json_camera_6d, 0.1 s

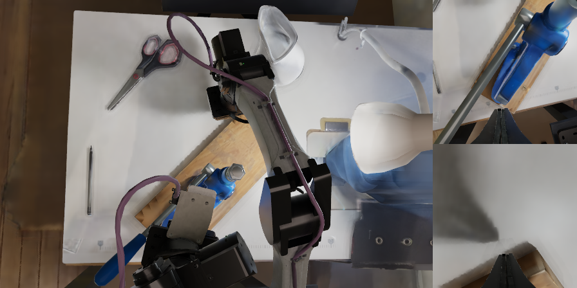R 30 -81 1008, -6 15 99, 97 -23 10, 0. L -56 133 734, -4 -27 96, 96 24 11, 0. Camera 1004, 14 -14 -98
{"right": {"position": [0.030, -0.081, 1.008], "rotation": [-0.238, -0.963, 0.130, 0.969, -0.226, 0.098], "gripper": 0.000}, "left": {"position": [-0.056, 0.133, 0.734], "rotation": [0.261, -0.931, -0.256, 0.965, 0.241, 0.107], "gripper": 0.000}}

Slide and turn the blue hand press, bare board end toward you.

{"right": {"position": [0.029, -0.075, 1.019], "rotation": [-0.247, -0.957, 0.155, 0.967, -0.233, 0.102], "gripper": 0.000}, "left": {"position": [-0.047, 0.163, 0.739], "rotation": [0.269, -0.905, -0.330, 0.963, 0.251, 0.097], "gripper": 0.000}}
